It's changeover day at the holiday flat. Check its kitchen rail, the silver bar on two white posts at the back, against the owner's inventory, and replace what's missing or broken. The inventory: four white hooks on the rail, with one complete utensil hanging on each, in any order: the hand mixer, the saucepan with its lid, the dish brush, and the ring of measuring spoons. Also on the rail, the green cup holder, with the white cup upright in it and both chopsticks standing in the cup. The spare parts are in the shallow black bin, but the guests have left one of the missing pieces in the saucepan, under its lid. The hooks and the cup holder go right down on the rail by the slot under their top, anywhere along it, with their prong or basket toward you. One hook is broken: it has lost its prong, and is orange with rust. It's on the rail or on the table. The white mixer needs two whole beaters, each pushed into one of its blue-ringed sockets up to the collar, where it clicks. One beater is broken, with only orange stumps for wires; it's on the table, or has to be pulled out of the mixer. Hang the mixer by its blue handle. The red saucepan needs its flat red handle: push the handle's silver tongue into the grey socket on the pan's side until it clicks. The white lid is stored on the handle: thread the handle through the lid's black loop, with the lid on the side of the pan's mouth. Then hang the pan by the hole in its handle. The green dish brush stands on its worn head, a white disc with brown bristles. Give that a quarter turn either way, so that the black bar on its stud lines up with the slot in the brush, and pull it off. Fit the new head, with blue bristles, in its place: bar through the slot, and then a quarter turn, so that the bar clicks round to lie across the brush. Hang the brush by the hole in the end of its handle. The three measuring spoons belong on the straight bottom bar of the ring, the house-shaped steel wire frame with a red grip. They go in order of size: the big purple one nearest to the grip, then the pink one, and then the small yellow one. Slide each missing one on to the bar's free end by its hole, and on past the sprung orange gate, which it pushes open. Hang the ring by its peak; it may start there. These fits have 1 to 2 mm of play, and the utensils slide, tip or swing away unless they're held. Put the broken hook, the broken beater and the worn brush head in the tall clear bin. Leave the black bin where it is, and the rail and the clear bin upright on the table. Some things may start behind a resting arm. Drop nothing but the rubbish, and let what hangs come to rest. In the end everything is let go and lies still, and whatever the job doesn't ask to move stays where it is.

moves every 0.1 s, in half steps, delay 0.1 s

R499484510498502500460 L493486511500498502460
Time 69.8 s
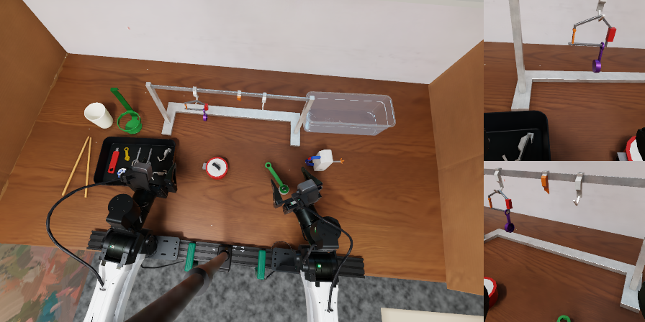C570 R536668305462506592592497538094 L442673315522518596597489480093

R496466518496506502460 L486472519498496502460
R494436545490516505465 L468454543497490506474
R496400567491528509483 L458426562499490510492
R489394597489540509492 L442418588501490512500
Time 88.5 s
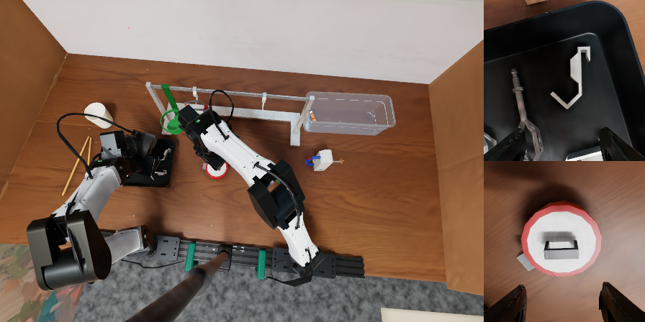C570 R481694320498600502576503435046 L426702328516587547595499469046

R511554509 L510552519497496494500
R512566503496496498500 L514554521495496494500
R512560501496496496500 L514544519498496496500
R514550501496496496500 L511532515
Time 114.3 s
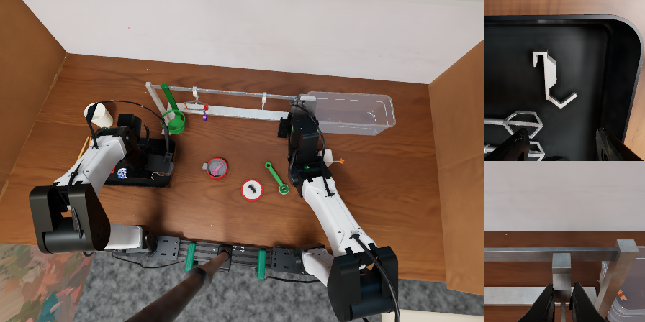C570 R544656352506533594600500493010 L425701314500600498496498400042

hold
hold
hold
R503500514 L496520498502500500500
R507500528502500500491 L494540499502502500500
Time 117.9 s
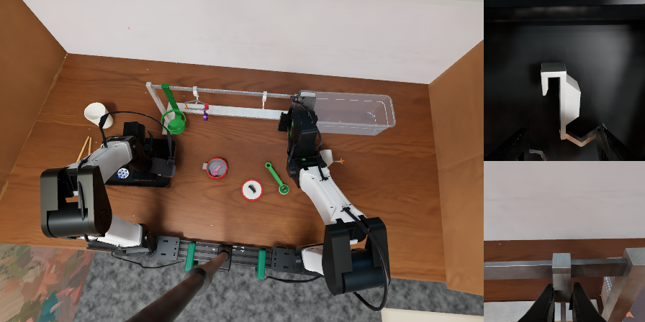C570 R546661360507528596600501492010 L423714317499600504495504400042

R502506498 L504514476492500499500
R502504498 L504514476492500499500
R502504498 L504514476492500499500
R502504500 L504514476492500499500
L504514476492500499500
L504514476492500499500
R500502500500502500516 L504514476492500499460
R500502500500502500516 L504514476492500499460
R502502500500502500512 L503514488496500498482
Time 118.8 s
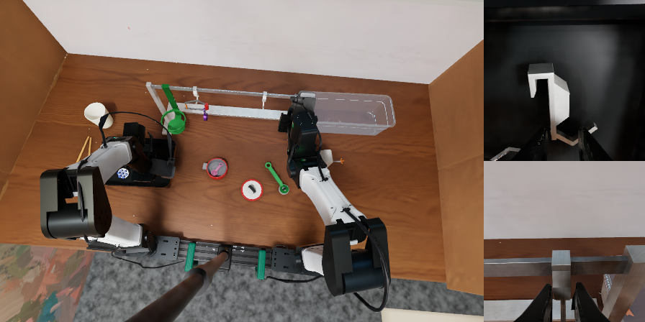C570 R547666358507533594600500492024 L423714316499600503495503400006

R501468514510502501500 L503514484494500499495
R501464514512502501500 L503514484494500499495
R499464514510502501500 L503514484494500499495
R499470512508502501500 L503514484494500499495
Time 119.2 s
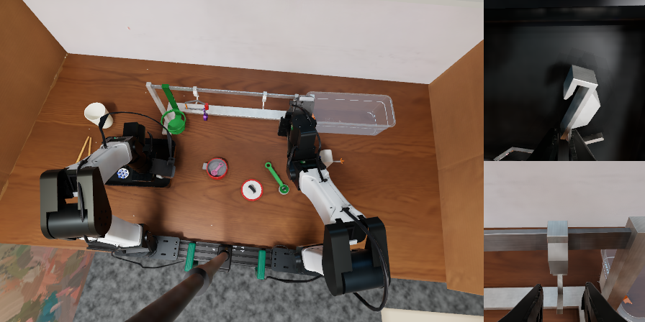C570 R546664358507532595600500492025 L423714316499600503495503400006

R501474510506500501500 L502514482494500499495
R495472490506500501500 L503514484494500499495
R489464473508498501500 L503514484494500499495
R489460451506500501500 L503514484494500499495
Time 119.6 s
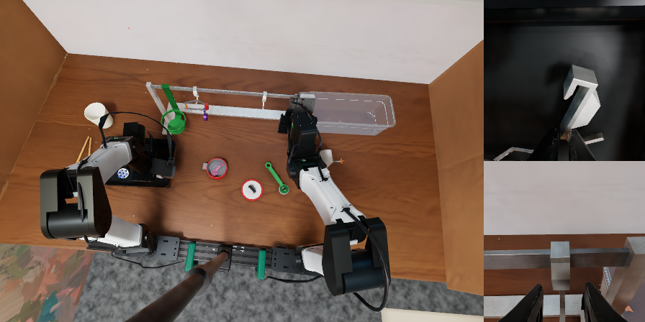C570 R546661359507529595600501493025 L423714316499600503495503400006

R492468434 L503514484494500499495
R502500436496502498500 L503514484494500499495
R509526445490504499500 L503514484494500499495
R508534461490504499500 L503514484494500499495
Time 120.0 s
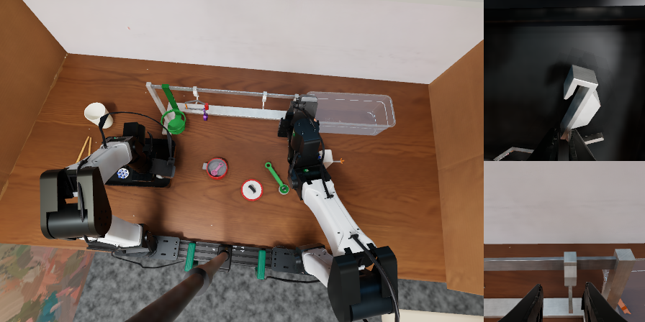C570 R545655351506526596600501494025 L423714316499600503495503400006

R506528473492504501500 L503514484494500499495
R504522482494504501500 L503514484494500499495
R504520484494504501500 L503514484494500499495
R503520484 L503514484494500499495
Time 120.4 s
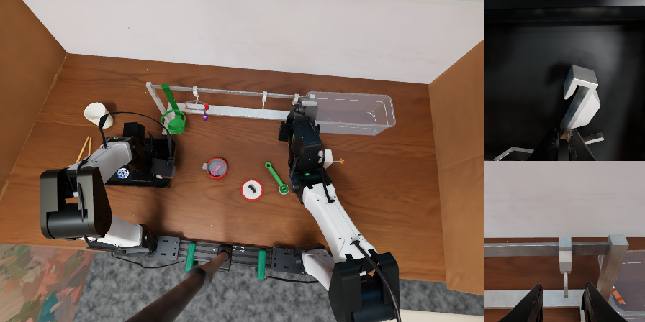C570 R545656350507527596600501493025 L423714316499600503495503400006

R503520484 L503514484494500499495
R503514486 L503514484494500499495
R503508492 L503514484494500499495
R502504496 L503514484494500499495
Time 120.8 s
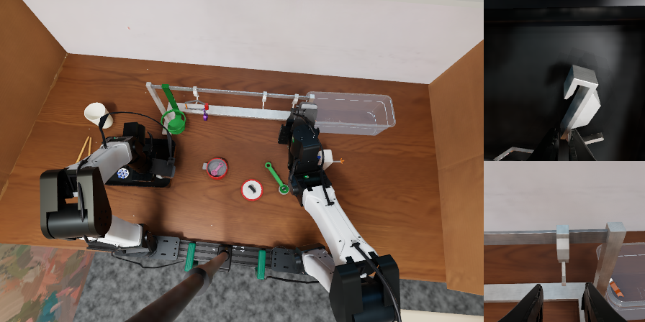C570 R545658348508529595600501492025 L423714316499600503495503400006

L503514484494500499495
L503514484494500499495
L503514484494500499495
L503514484494500501495
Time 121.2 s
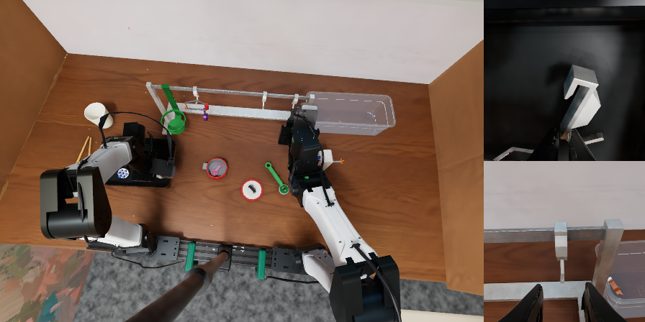C570 R545658348508530595600501491025 L423714316499600503495503400006

L503514484494500499495
L503514484494500499540
L503514484494500499540
L503512484494500501525
L501504492
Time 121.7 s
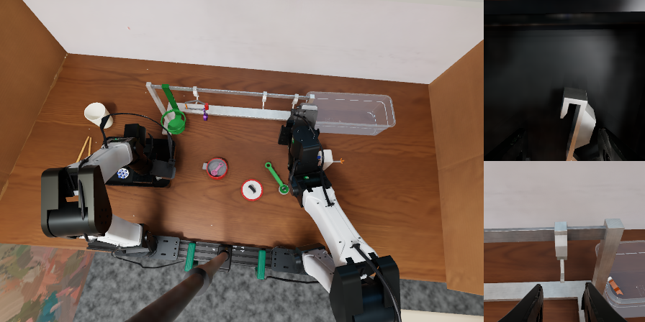C570 R545658348508530595600501491025 L423715315500600502495502400045

L501504492
L501504490
L501504490
L501504490
L501504490
L500472504502500502500
L498438520510500501500
L498418526512500503500
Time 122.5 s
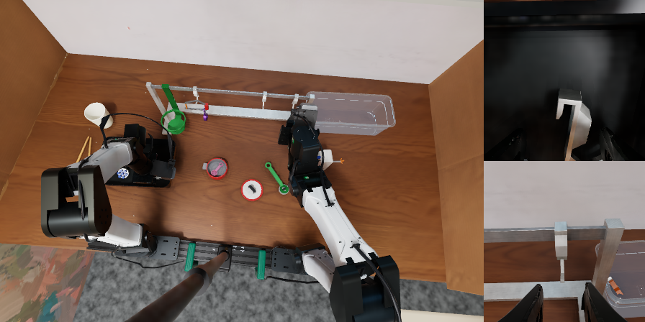C570 R545658348508530595600501491025 L424715312500600497495497400046

L496402545522500502500
L498420526514500503500
L500440504504500502500
L499458508
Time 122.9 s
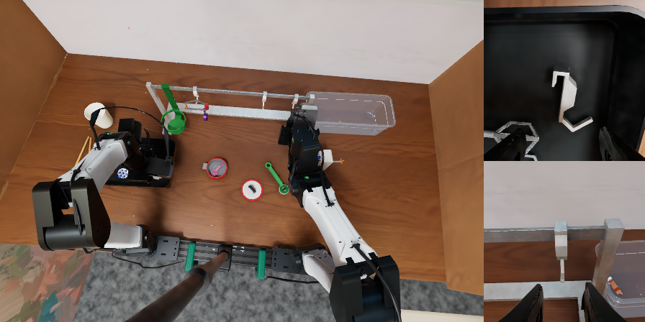C570 R545658348508530595600501491025 L424705311500600496495496400046

L498466522510500501500
L497468528514500503500
L498470526512500503500
L498470526512500501500
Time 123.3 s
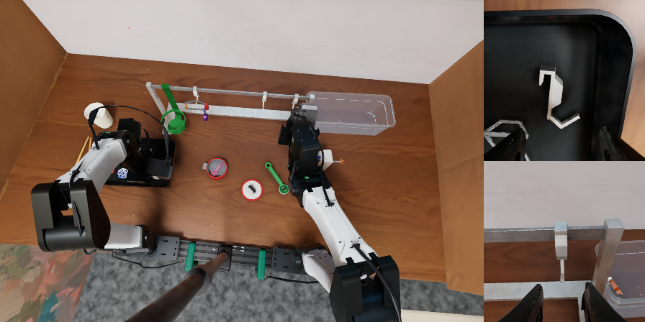C570 R545658348508530595600501491025 L424705311500600495495495400046

L498470526512500501500
L498476522512500501500
L499486512506500501500
L498494504
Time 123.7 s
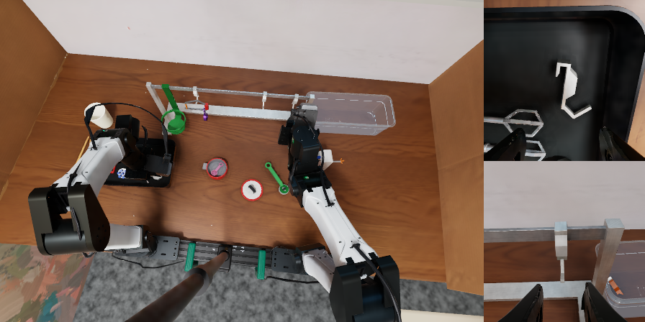C570 R545658348508530595600501491025 L424701314500600501495501400046

hold
hold
hold
L507522485496508500485
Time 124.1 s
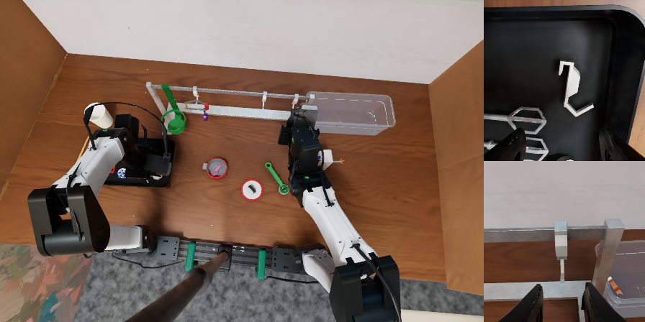C570 R545658348508530595600501491025 L424701314500600501495501400046

L513544469492516501485
L514560459486520499492
L516566452484524499500
L513568463486520499500
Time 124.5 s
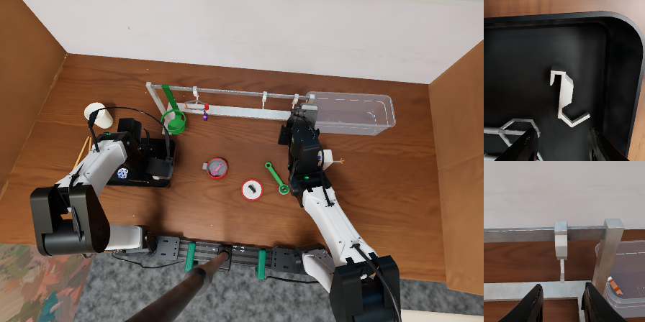C570 R545658348508530595600501491025 L425706312500600500489500401031

L511574463486516499500
L507568463486512499500
L505558463486508499500
L503536484494504501500
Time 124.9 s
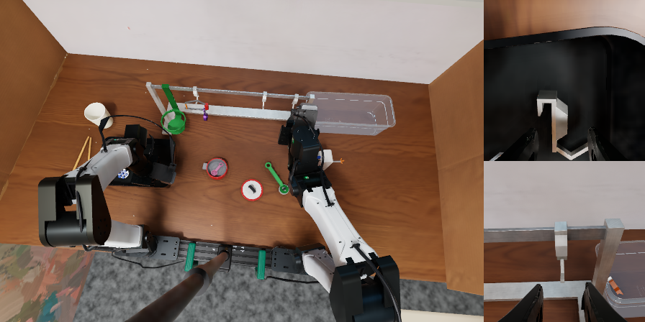C570 R545658348508530595600501491025 L425713311500600499485499401031

L498522500502502500500
L498516496
L499518486
L502518482492502501500
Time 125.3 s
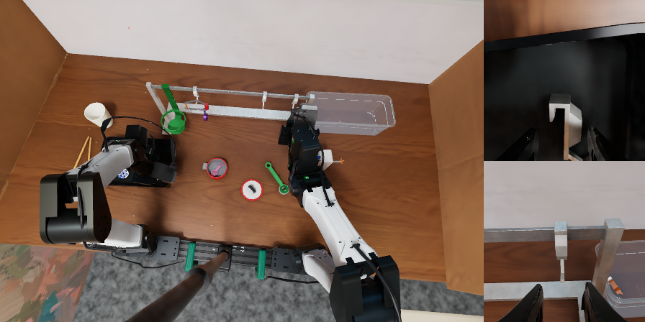C570 R545658348508530595600501491025 L425714313500600503484503401031

L502518482492502501500
L502518482492502501500
L500518482492502501500
L500516482494502501500
L501514484
L499508490
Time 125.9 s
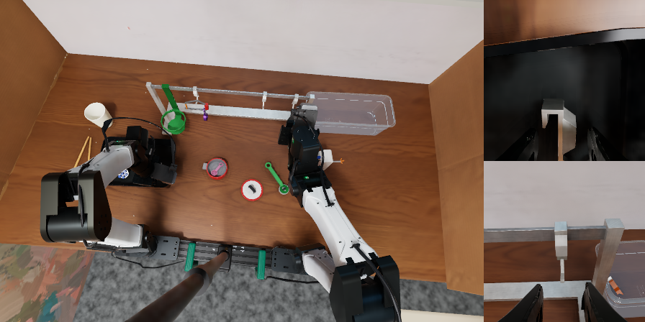C570 R545658348508530595600501491025 L425715312500600501484501401031

L500504496
L500504496
L500504496
L500504496
L500504496
L500504496
L500504496
L500502496
L500504496
L500504496
L500502496498500500470
